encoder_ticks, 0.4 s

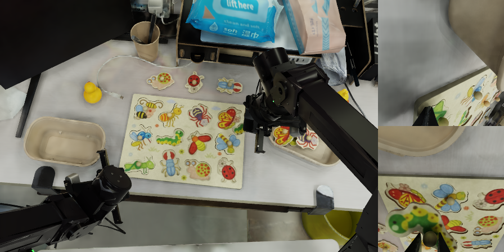R joints 22 100 79 -56 -9 118, 337 -138 100, 11 23 -97, -99 10 -9, 11. L joints -46 75 19 3 -22 -136, 235 147 19, 63 -14 -76, 78 17 61, 0. Camera -3 -2 850, 40 -1 -91, 3 -100 2
2294,3182,2941,1414,1945,3389,11,1522,2897,2264,2078,1792,500,0

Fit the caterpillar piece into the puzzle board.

2395,3261,3027,1393,1993,3585,0,1523,2895,2264,2082,1792,502,0
